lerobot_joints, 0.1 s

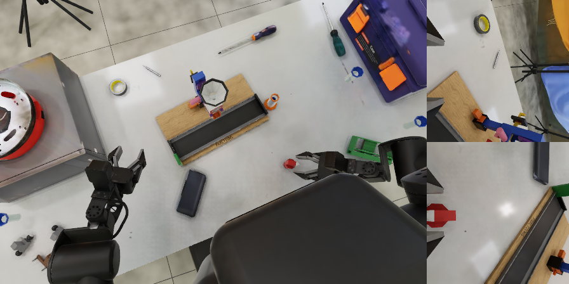R joints -14 -87 95 -116 -29 -19 -12, 127 -248 77, 39 59 -71, 83 -56 -1, 45. L joints 39 33 11 -137 23 34 -14, 341 236 191, 74 -40 -53, -48 -88 0, 59. Camera 158 49 893, 18 -7 -98, -36 -93 0
{"right_j1.pos": -13.9, "right_j2.pos": -87.2, "right_j3.pos": 94.7, "right_j4.pos": -115.5, "right_j5.pos": -29.0, "right_j6.pos": -19.0, "right_j7.pos": -12.2, "right_grip.pos": 42, "left_j1.pos": 39.1, "left_j2.pos": 33.0, "left_j3.pos": 11.4, "left_j4.pos": -137.4, "left_j5.pos": 23.2, "left_j6.pos": 33.8, "left_j7.pos": -14.2, "left_grip.pos": 56}

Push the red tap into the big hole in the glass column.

{"right_j1.pos": -14.4, "right_j2.pos": -85.5, "right_j3.pos": 94.2, "right_j4.pos": -114.7, "right_j5.pos": -29.5, "right_j6.pos": -18.0, "right_j7.pos": -12.3, "right_grip.pos": 43, "left_j1.pos": 39.1, "left_j2.pos": 33.0, "left_j3.pos": 11.4, "left_j4.pos": -137.4, "left_j5.pos": 23.2, "left_j6.pos": 33.8, "left_j7.pos": -14.2, "left_grip.pos": 56}
